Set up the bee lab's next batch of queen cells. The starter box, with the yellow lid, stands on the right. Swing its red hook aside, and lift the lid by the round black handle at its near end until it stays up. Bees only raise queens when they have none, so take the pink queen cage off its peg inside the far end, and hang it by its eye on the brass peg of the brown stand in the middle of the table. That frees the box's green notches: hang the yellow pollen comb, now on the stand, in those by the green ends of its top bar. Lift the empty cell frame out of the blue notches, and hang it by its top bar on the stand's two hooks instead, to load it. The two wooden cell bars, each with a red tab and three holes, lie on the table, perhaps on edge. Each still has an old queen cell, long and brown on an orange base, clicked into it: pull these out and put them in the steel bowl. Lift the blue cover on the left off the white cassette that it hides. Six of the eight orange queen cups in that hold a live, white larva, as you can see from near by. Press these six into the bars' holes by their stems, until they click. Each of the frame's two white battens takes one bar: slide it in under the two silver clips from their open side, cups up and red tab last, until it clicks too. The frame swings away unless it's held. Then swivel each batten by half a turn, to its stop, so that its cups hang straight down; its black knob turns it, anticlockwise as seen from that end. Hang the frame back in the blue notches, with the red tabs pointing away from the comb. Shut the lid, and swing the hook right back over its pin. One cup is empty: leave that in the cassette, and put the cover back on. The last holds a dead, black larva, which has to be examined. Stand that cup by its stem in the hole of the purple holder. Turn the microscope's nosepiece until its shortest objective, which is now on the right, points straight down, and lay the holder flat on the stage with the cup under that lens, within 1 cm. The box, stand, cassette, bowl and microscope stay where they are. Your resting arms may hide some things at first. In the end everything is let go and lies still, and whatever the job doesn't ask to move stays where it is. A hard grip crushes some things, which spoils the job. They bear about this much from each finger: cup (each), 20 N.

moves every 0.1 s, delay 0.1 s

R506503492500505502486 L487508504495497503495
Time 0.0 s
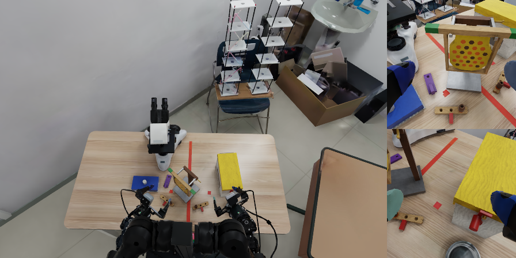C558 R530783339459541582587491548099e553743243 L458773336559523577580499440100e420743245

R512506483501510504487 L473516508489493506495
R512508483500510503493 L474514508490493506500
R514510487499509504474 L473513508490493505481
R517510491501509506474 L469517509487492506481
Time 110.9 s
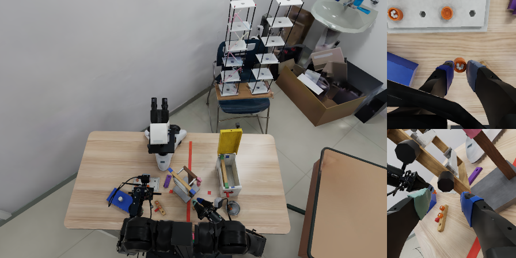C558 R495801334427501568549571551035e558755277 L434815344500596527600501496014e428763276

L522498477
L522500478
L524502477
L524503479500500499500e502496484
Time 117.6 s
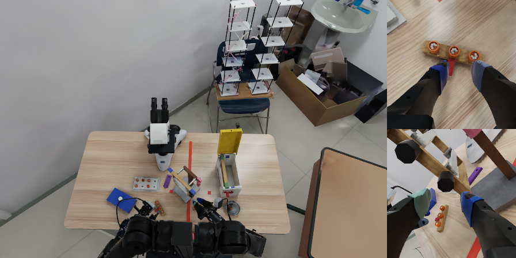C558 R495801334427501568549571551035e558755277 L446821325554566553572496431025e414748259

L493505500505508498500
L494504500506509498500
L493505499506509498500
L494504500503507498500
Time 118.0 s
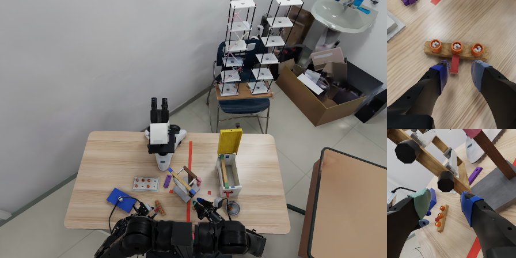C558 R495801334427501568549571551035e558755277 L444822324563559551563500422025e412749264

L497502500e495499509
hold
hold
hold
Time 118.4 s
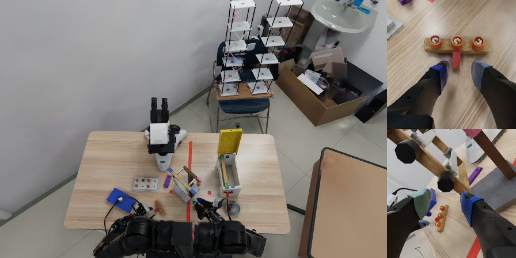C558 R495801334427501568549571551035e557756277 L443823324566558548559500419025e411749267

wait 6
R493500507
R486500514
R486499516
R491499513
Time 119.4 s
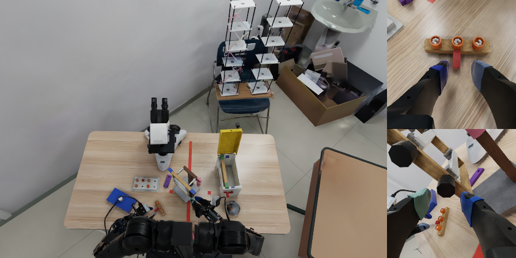C558 R491801337427501568548572551035e556757279 L443823324566558548559500419025e411749267

R497501507
R499500503
R501501502501501499474
R501500502501501499474
